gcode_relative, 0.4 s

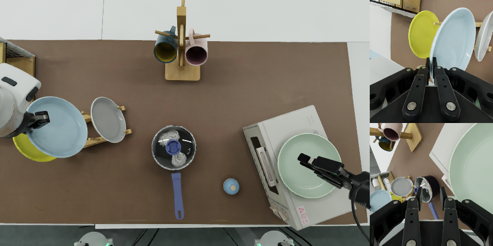R 413 -329 313, 42 58 -69, -40 -56 -72, 34. L 495 392 362, -7 37 -93, 29 -88 -37, 7. Camera 451 0 864, 12 -1 -99, 0 -100 1

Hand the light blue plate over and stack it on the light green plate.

T1 G91 G1 X28.6 Y91.7 Z15.5 A-1.7 B0.6 C-5.2 S33.8
T2 G91 G1 X-9.8 Y-87.6 Z1.0 A-17.3 B-7.4 C5.4 S0.1
